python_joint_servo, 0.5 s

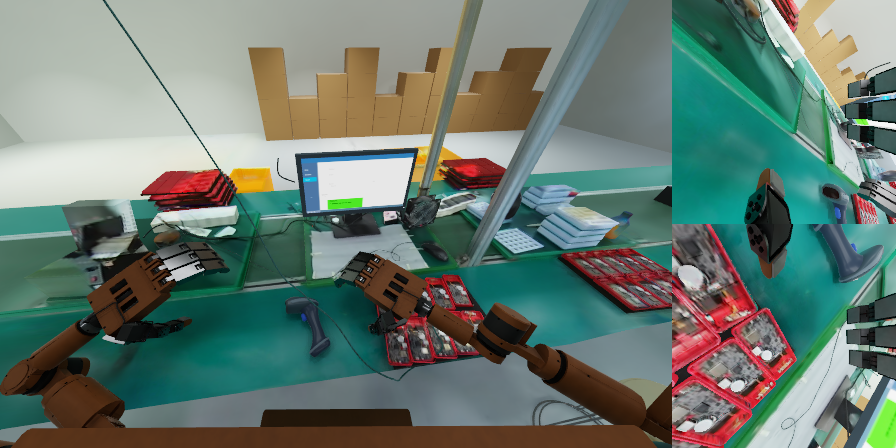R joints 134 -50 -149 -106 -1 5 44, 446 -104 57, 4 -5 -100, -100 0 -4, 114, tips -132 -30 147, -226 -162 111, -203 -194 107, -176 -221 94. L joints -91 -91 -157 92 -111 -114 -78, 440 424 116, 33 -1 -94, 94 1 33, 121, tips -132 38 143, -217 178 106, -191 208 105, -162 233 93. Torso joints 513. Base. Camera 83 -2 672, 79 0 -61, 0 -100 0
right.servo_j([2.336, -0.879, -2.604, -1.855, -0.021, 0.080, 0.759])
right.gripper.move(0.114)
right.move_thumb(-0.132, -0.030, 0.147)
right.move_index(-0.226, -0.162, 0.111)
right.move_middle(-0.203, -0.194, 0.107)
right.move_ring(-0.176, -0.221, 0.094)
left.servo_j([-1.583, -1.591, -2.745, 1.605, -1.929, -1.998, -1.358])
left.gripper.move(0.121)
left.move_thumb(-0.132, 0.038, 0.143)
left.move_index(-0.217, 0.178, 0.106)
left.move_middle(-0.191, 0.208, 0.105)
left.move_ring(-0.162, 0.233, 0.093)
torso.move(0.513)
base.move(0.000, 0.000, 0.000)

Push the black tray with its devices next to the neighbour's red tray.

right.servo_j([2.160, -0.827, -2.528, -1.930, -0.084, 0.028, 0.732])
right.move_index(-0.225, -0.161, 0.112)
right.move_ring(-0.176, -0.220, 0.094)
left.move_index(-0.216, 0.178, 0.106)
left.move_middle(-0.191, 0.208, 0.106)
left.move_ring(-0.161, 0.233, 0.094)
base.move(0.000, 0.000, -0.001)
